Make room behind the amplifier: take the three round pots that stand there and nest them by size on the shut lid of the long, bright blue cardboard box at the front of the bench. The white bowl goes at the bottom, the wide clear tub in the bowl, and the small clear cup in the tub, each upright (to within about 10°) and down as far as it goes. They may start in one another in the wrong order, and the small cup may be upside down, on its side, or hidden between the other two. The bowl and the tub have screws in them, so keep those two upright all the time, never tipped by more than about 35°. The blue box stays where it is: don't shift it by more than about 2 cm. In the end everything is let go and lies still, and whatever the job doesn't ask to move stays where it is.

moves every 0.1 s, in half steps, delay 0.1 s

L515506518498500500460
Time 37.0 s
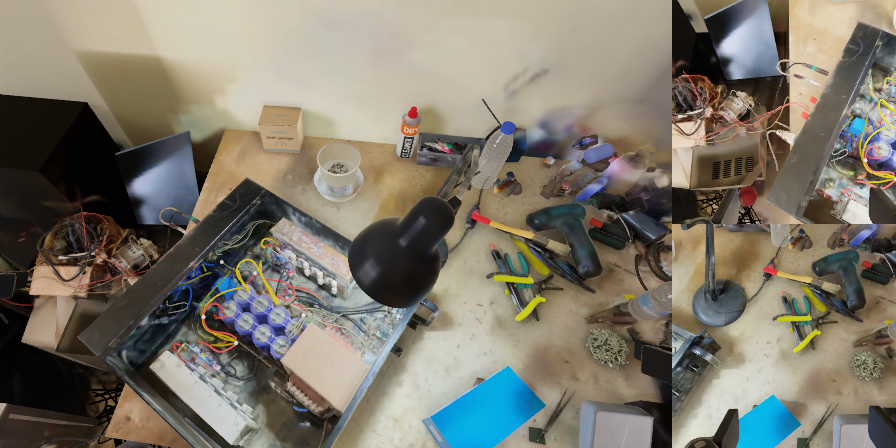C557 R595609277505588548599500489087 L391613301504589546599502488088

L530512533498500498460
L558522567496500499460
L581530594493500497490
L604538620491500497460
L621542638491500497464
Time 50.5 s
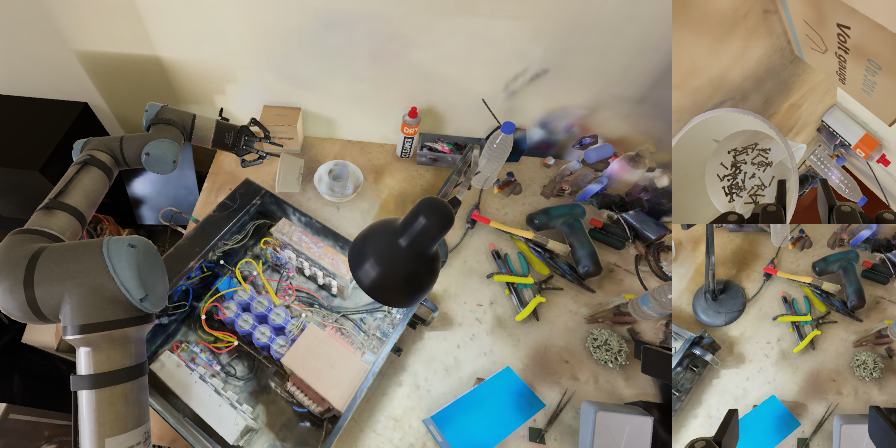C557 R595609277505588548599500489087 L464692428590543506528431567025

L531518501
L516510499
L510506500
L506504499
L504504499
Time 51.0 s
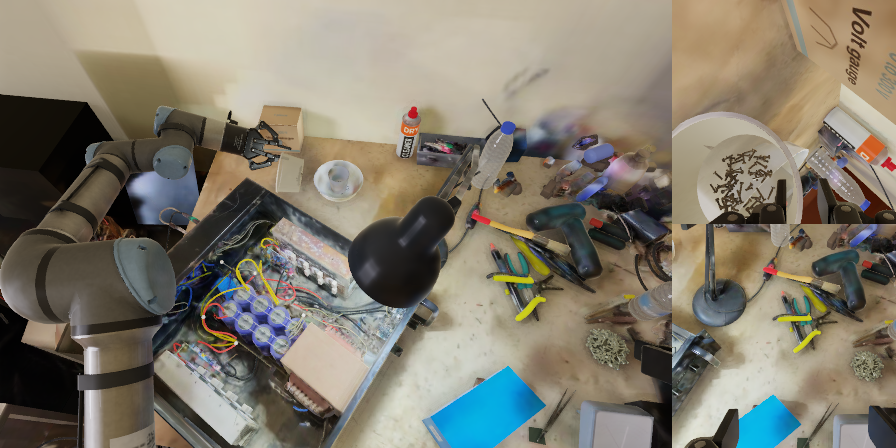C557 R595609277505588548599500489087 L468694428590542506528431567025

L502504500
hold
hold
hold
L500498500500500502476
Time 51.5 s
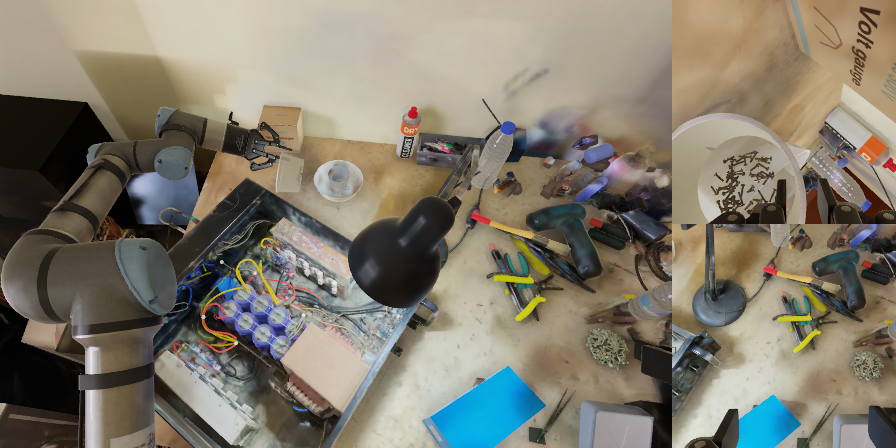C557 R595609277505588548599500489087 L469695428590542506528431567025

L500498500500500502476
L500498500500500502476
hold
L500496500500500500488
L500494500500500500495
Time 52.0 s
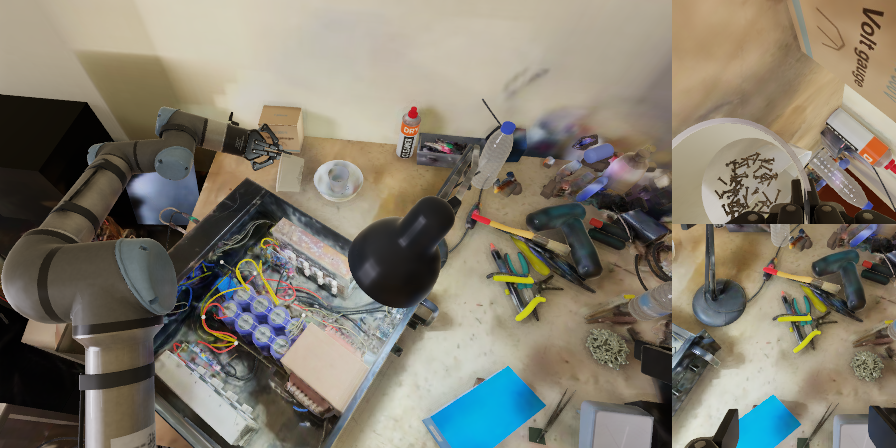C557 R595609277505588548599500489087 L469695428590543506528432567006

L500494500500500500495
L500496500500500500495
hold
hold
hold
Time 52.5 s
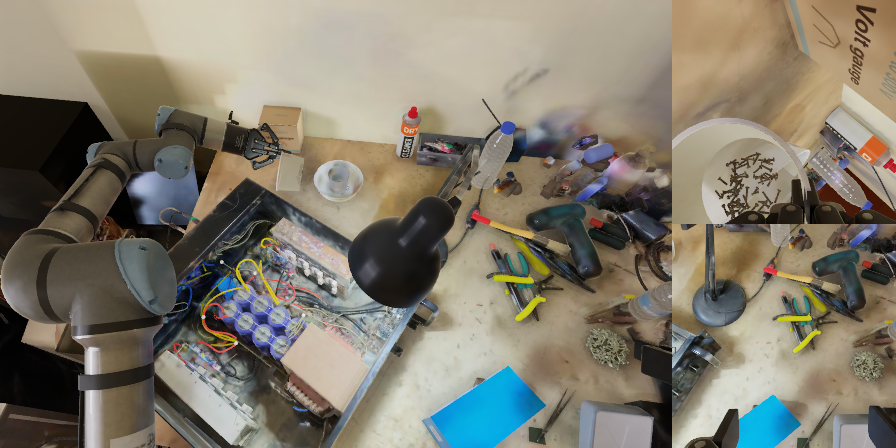C557 R595609277505588548599500489087 L469694428590543506528432567005

hold
L502484500505506507495
L506466497511510516495
L509458494520518531495
L513454494526524542495
L515460491531528550495
L515466491534532555495
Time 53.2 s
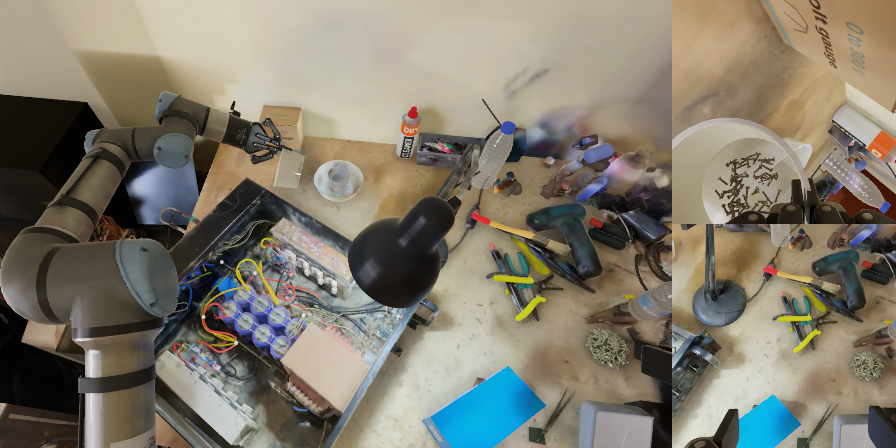C557 R595609277505588548599500489087 L470690427585552503540431560005

L514472489536534557495
L514478487538534558495
L514488487538534558495
L514496485539534560495
L512502486539534560495
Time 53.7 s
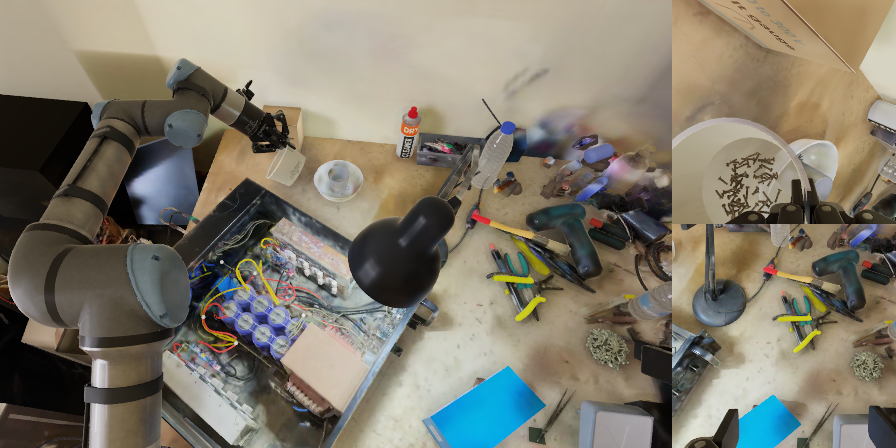C557 R595609277505588548599500489087 L472686425566575502568438539005

L512508486539534560495
L511516484537534561495
L511518484537534561495
L509524482539534560495
L509528482539534560495
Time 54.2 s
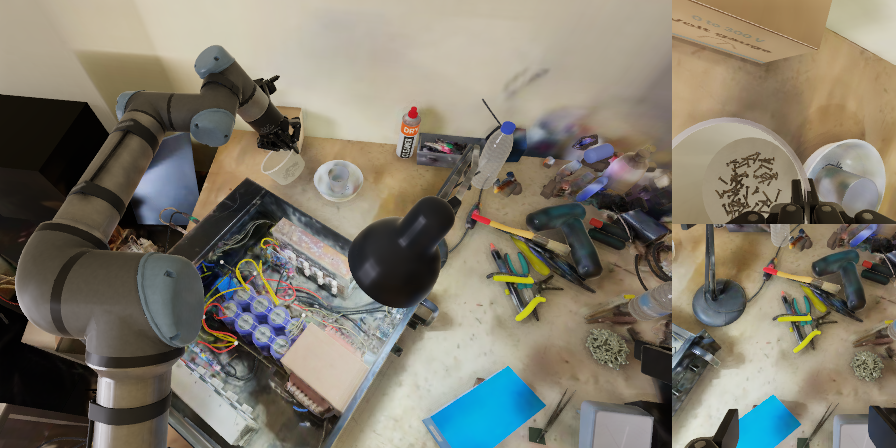C557 R595609277505588548599500489087 L474688423541591509590458513005

L507536483538534558495
L505542481536534559495
L505550481536534559495
L503554481536532559495
L503554483531528550495
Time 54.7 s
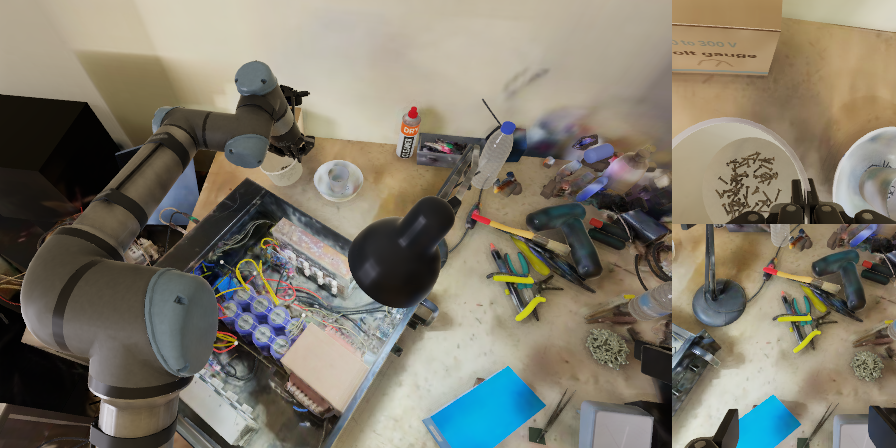C557 R595609277505588548599500489087 L475693421514596523599488491005

L502554486526524542495
L500542490517516530495
L501528492511510518495
L499518496506506509495
L499510496
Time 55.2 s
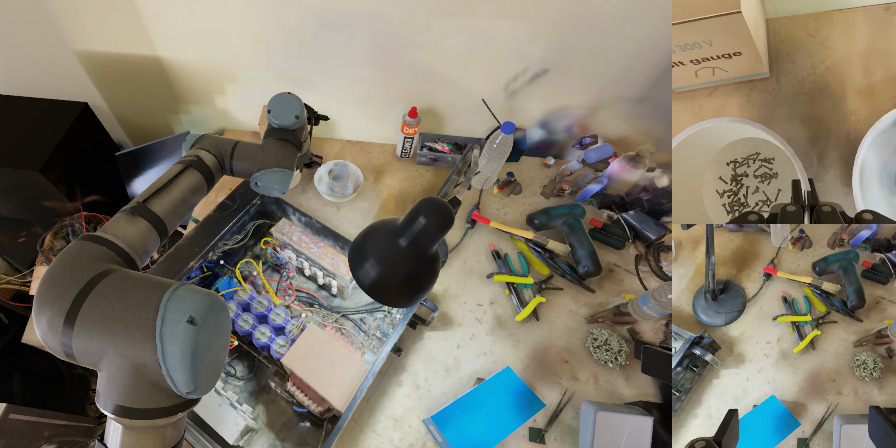C557 R595609277505588548599500489087 L475700419498594534597509480005

L500506498
L500504498
hold
hold
hold
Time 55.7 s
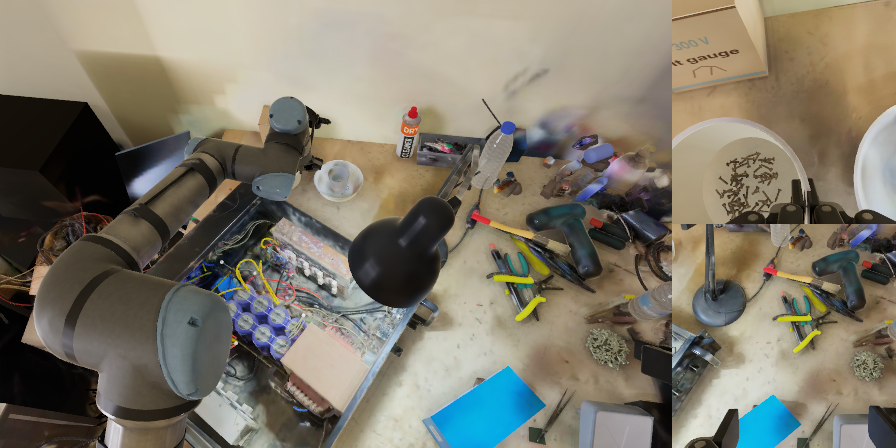C557 R595609277505588548599500489087 L475701418497594535597511479005

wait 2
L498512502498500502495
L494522503495500505495
L494528503495500505495
L496532503
L498526500
L498518500
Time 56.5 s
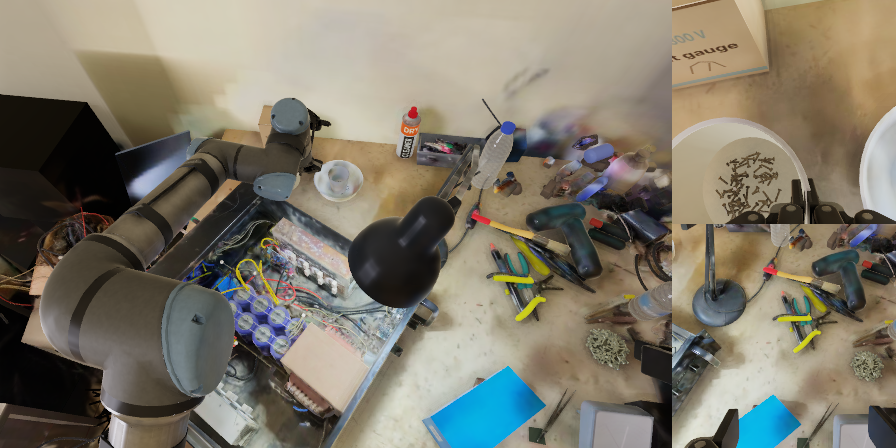C557 R595609277505588548599500489087 L475703419496594534597512478005

L500512500
L500508500
L500506502
L500504502
hold
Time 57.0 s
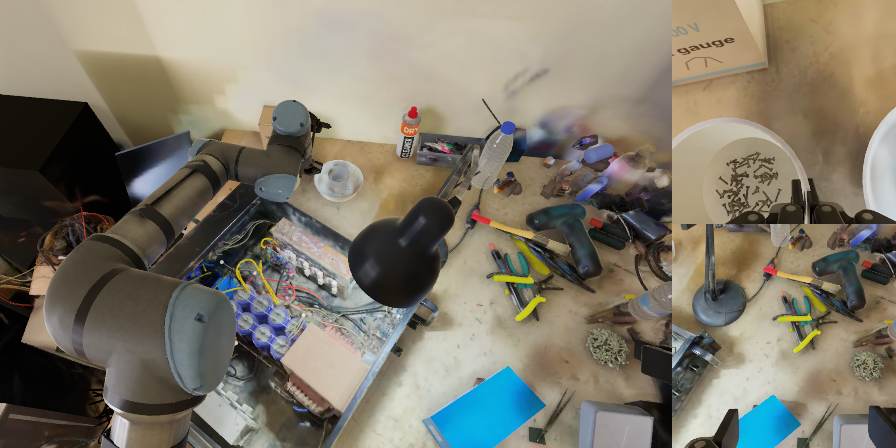C557 R595609277505588548599500489087 L475705419496594533597512478005

hold
hold
hold
hold
L500500498500500500521
L500500498500500500521
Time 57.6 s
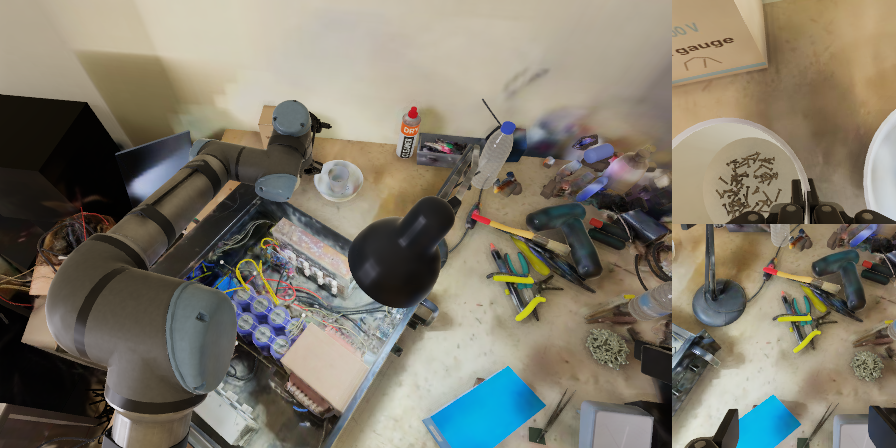C557 R595609277505588548599500489087 L475705419495594533597512478005

L500500498500500500521
L500500498500500500521
L500498500502500500512
hold
hold
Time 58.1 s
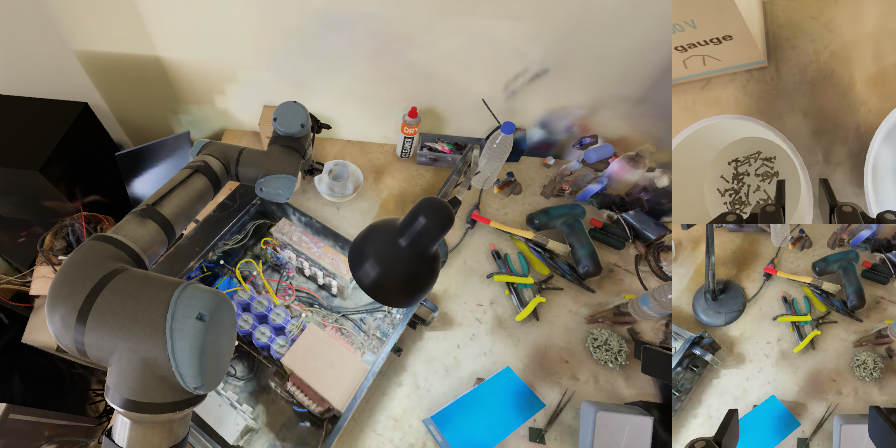C557 R595609277505588548599500489087 L475706419495594533597512478026

hold
hold
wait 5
L501482492
L502462486
L505432481
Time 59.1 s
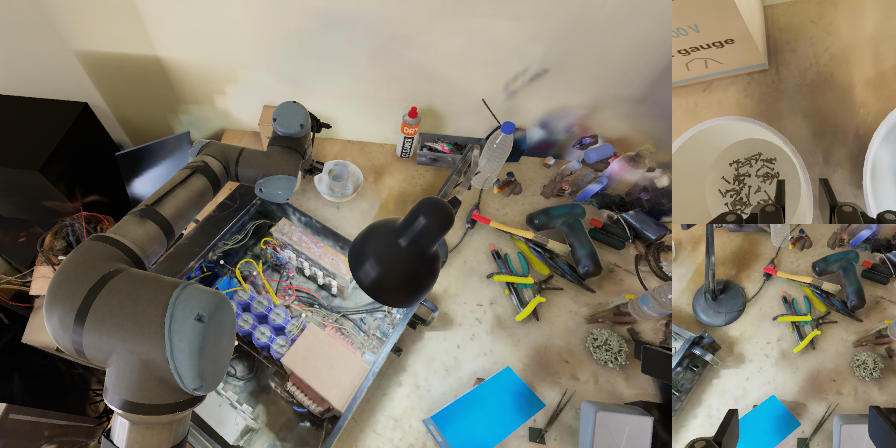C557 R595609277505588548599500489087 L475704419496594534597512478026

L508410478
L540398471492486487500
L571392465486472476500
L593406462480460467500
L605420460477454461500
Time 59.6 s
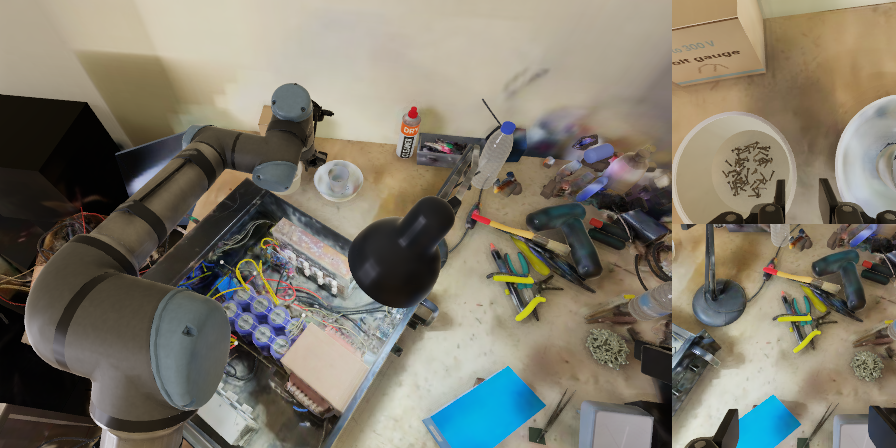C557 R595609277505588548599500489087 L479692415498595531598508482026

L593442464480458465500
L578458468483464470500
L553478479486476480500
L534490486492486487500
L519496493495492493500
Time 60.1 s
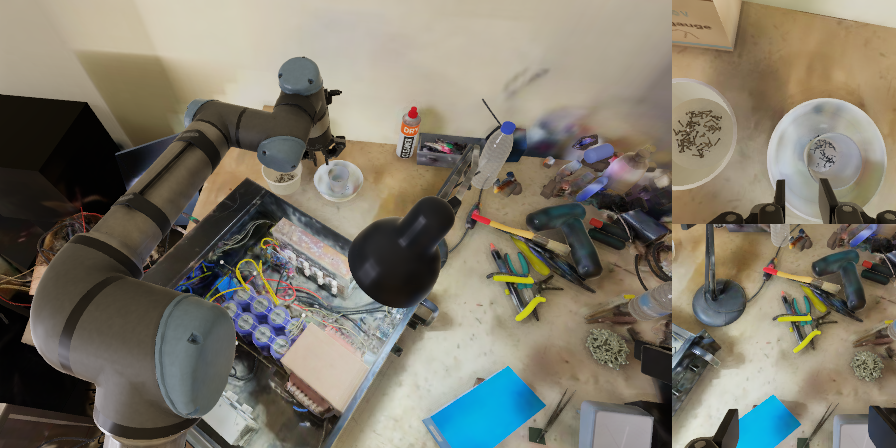C557 R595609277505588548599500489087 L491683410509597523600491502026

L510500496
L504502499
L502504500
L502504500
hold
